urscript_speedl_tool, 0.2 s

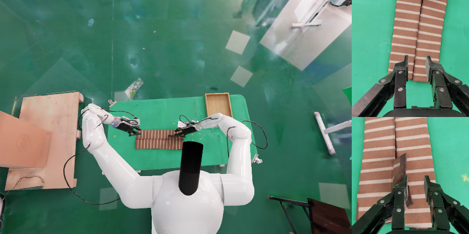R 18 1371 373, -65 76 0, 9 8 99, 26. L -250 1259 349, 46 89 -1, 12 -7 -99, 26. Camera 1437, 1 94 35, 100 -1 0

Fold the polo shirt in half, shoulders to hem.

speedl(in_tool([0.000, 0.000, 0.000, 0.00, 0.00, 0.00]), a=5) # right
rq_move(186) # right
speedl(in_tool([0.000, 0.000, 0.000, 0.00, 0.00, 0.00]), a=5) # left
rq_move(185) # left
